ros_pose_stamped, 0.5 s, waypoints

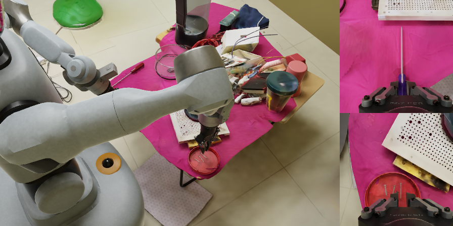R 484 -200 37, 0 1 -100, 99 14 0, 14. L 372 125 17, 46 -19 -87, -37 -93 1, 15. Camera 1 -663 1038, 37 52 -77, 82 -58 0
right_pose: {position: {x: 0.4845, y: -0.2003, z: 0.0373}, orientation: {x: -0.657, y: -0.754, z: -0.003, w: 0.003}}
right_gripper: {position: 0.0142}
left_pose: {position: {x: 0.3723, y: 0.1245, z: 0.0167}, orientation: {x: 0.950, y: -0.181, z: 0.250, w: 0.054}}
left_gripper: {position: 0.0155}

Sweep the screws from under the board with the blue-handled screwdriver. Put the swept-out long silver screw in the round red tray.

right_pose: {position: {x: 0.4844, y: -0.2005, z: 0.0372}, orientation: {x: -0.657, y: -0.754, z: -0.003, w: 0.003}}
left_pose: {position: {x: 0.4275, y: 0.0989, z: 0.0148}, orientation: {x: 0.955, y: -0.180, z: 0.231, w: 0.047}}
left_gripper: {position: 0.0000}
